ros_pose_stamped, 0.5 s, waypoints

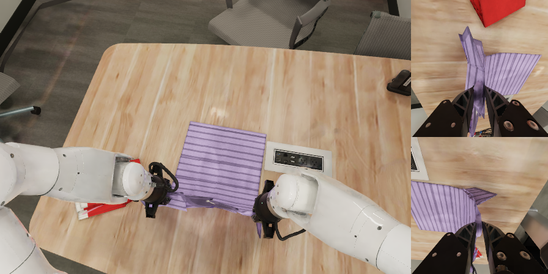R 323 -137 192, 1 27 -96, -99 -11 -4, 12. L 333 107 169, 22 -30 -93, 97 12 19, 15. Camera 90 -53 1054, 45 10 -89, 21 -98 0
right_pose: {position: {x: 0.3235, y: -0.1371, z: 0.1923}, orientation: {x: -0.739, y: 0.660, z: 0.088, w: 0.106}}
right_gripper: {position: 0.0116}
left_pose: {position: {x: 0.3334, y: 0.1069, z: 0.1695}, orientation: {x: 0.664, y: 0.723, z: -0.037, w: 0.188}}
left_gripper: {position: 0.0150}

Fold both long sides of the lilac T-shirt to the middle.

right_pose: {position: {x: 0.2996, y: -0.1365, z: 0.1687}, orientation: {x: -0.743, y: 0.655, z: 0.089, w: 0.100}}
right_gripper: {position: 0.0000}
left_pose: {position: {x: 0.3143, y: 0.1061, z: 0.1472}, orientation: {x: 0.664, y: 0.726, z: -0.055, w: 0.171}}
left_gripper: {position: 0.0000}
